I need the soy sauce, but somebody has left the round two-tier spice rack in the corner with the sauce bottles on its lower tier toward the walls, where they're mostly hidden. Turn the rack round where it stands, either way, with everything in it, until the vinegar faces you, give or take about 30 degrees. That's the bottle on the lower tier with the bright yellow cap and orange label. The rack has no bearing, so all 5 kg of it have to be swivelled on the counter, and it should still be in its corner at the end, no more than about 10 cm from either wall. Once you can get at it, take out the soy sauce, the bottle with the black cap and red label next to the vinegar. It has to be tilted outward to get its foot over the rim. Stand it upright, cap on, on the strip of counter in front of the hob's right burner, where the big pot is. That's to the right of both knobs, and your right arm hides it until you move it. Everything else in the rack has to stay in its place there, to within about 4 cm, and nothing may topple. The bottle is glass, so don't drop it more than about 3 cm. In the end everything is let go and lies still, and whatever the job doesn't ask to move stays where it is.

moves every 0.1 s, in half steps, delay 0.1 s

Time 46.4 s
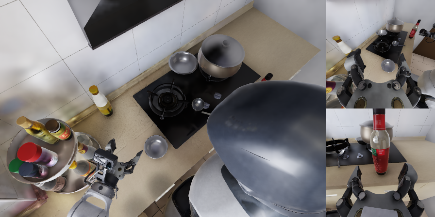C565 R638717372443498582582499557110e658675255 L468665294538514592593500462095e469672163

R504498496e508486503
R497502497
hold
hold
hold
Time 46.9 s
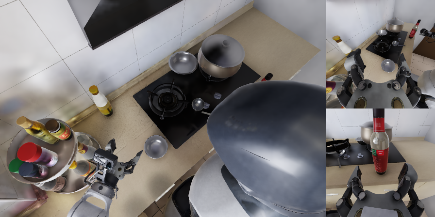C565 R638716371443498582582499557110e659673255 L468665294538514592593500462095e469672163

hold
hold
hold
hold
hold
